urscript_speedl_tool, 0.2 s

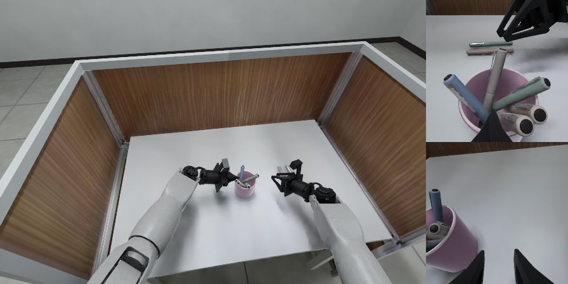R 265 774 483, -56 43 71, 83 28 49, 29. L 93 773 476, 92 34 16, 17 1 -99, 0. Base. Camera 879, -1 75 66, 100 1 0

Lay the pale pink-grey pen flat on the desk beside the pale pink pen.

speedl(in_tool([-0.022, -0.097, -0.057, 0.36, 0.41, 0.04]), a=5) # right
rq_move(172) # right
speedl(in_tool([0.000, 0.000, 0.000, 0.00, 0.00, 0.00]), a=5) # left
rq_move(255) # left
set_base([0.000, 0.000, 0.00])
